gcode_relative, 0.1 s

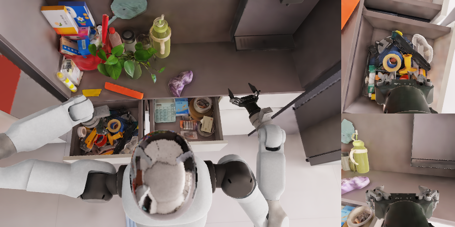R 426 -360 102, 94 22 -27, 23 -97 0, 102. L 273 294 -16, 2 -8 -100, -98 -20 0, 36. Camera -42 -12 1036, 34 -1 -94, -5 -100 0

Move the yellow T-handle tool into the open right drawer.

T2 G91 G1 X-3.2 Y-0.8 Z-2.0 A0.2 B-0.1 C0.2 S35.7
